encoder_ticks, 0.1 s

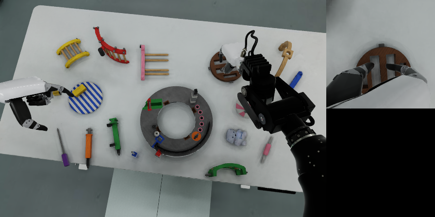R joints 70 -10 9 39 -92 17 -10, 592 -157 0, 3 31 -95, 98 17 8, 19, tips -25 135 201, -32 173 214, -39 127 163, -60 130 156, -82 134 150. L joints -59 78 -9 -81 73 -28 -44, 327 289 182, -44 -69 -57, 87 -48 -8, 91, tips 26 92 187, 23 213 189, 37 127 148, 58 132 142, 80 136 135. Camera 184 -1 773, 29 4 -96, 9 -100 -1
2848,1936,2149,2486,997,2236,1934,19,-25,135,201,-32,173,214,-39,127,163,-60,130,156,-82,134,150,1375,2936,1944,1131,2877,1731,1542,91,26,92,187,23,213,189,37,127,148,58,132,142,80,136,135

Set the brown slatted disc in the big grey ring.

2852,1952,2139,2480,942,2235,1926,19,-25,135,201,-32,173,214,-39,127,163,-60,130,156,-82,134,150,1375,2936,1944,1131,2877,1731,1542,91,26,92,187,23,213,189,37,127,148,58,132,142,80,136,135
